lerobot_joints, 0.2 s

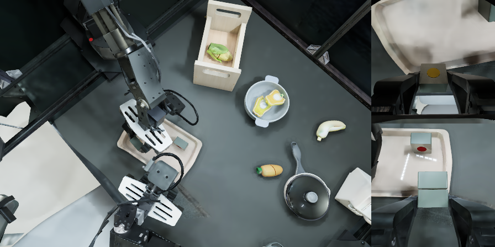R joints 30 46 -35 -31 88 109, -168 39 63, 52 13 -84, 26 -97 0, 37. L joints -12 4 35 -28 49 -85, -156 164 56, -37 -2 -93, 0 -100 2, 36. Camera -123 4 710, 15 17 -97, 73 -69 -1
{"right_j1.pos": 29.5, "right_j2.pos": 45.6, "right_j3.pos": -34.7, "right_j4.pos": -31.0, "right_j5.pos": 88.0, "right_j6.pos": 109.4, "right_grip.pos": 59, "left_j1.pos": -12.5, "left_j2.pos": 3.7, "left_j3.pos": 34.5, "left_j4.pos": -28.3, "left_j5.pos": 49.1, "left_j6.pos": -84.8, "left_grip.pos": 59}

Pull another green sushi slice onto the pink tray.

{"right_j1.pos": 29.5, "right_j2.pos": 45.6, "right_j3.pos": -34.7, "right_j4.pos": -31.0, "right_j5.pos": 88.0, "right_j6.pos": 109.4, "right_grip.pos": 34, "left_j1.pos": -14.4, "left_j2.pos": 6.8, "left_j3.pos": 37.3, "left_j4.pos": -28.7, "left_j5.pos": 44.1, "left_j6.pos": -83.0, "left_grip.pos": 33}
